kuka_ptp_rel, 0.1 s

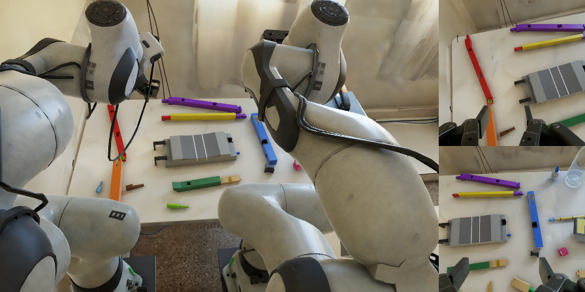R joints -6 -64 -7 -163 0 124 -9, 343 -254 383, 46 3 -89, -1 -100 -4, 88. L joints -11 -50 -8 -161 -1 137 -5, 391 102 352, 45 -4 -89, -18 -98 -5, 49. Camera -317 -1 922, 66 -13 -74, -12 -99 7

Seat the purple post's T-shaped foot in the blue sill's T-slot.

L: PTP_REL {A1 -0.86, A2 2.70, A3 0.57, A4 0.78, A5 0.01, A6 1.69, A7 2.04}
L: GRIP(48.9)
